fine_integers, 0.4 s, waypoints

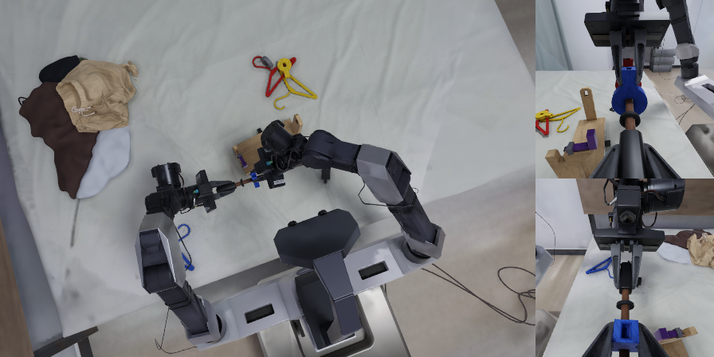R 333 61 301, 2 68 -73, 100 -3 0, 18. L 335 142 260, -4 -88 -46, -100 4 1, 20. Camera 173 82 1302, 14 -5 -99, -34 -94 0
33275,6150,30118,-18107,-17590,-7083,1786,33544,14246,25964,15241,-15715,9092,1984

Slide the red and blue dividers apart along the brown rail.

33438,5921,30221,-18062,-17593,-7152,0,33568,14273,25973,15242,-15716,9092,0
